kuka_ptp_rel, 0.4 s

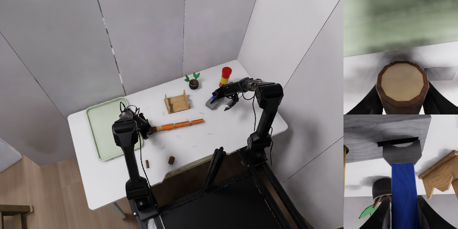R joints -14 101 -49 69 32 86, 388 -290 111, 52 38 -77, -43 89 14, 22. L joints -11 125 -73 -37 48 -64, 355 140 18, -8 -45 -89, 98 -18 0, 34. Camera -333 279 1292, 49 -20 -85, -38 -92 -1

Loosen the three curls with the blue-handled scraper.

R: PTP_REL {A1 -0.86, A2 0.39, A3 -1.00, A4 -1.16, A5 0.75, A6 0.63}
R: GRIP(11.2)
L: GRIP(22.6)
